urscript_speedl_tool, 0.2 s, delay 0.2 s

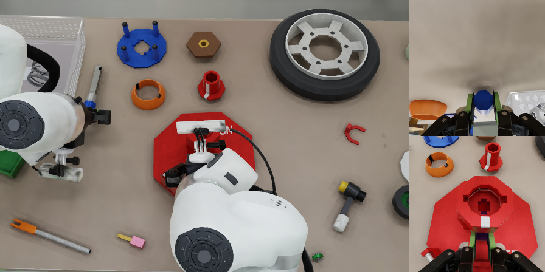R -8 805 375, -1 72 70, 100 -1 4, 16. L -250 839 502, 2 84 54, -100 -1 6, 27. Camera 861, -1 88 47, 100 1 0

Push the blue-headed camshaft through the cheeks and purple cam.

speedl(in_tool([0.004, 0.004, 0.000, 0.00, 0.00, 0.00]), a=5) # right
rq_move(255) # right
speedl(in_tool([0.014, -0.050, -0.196, 0.00, 0.00, 0.00]), a=5) # left
rq_move(255) # left
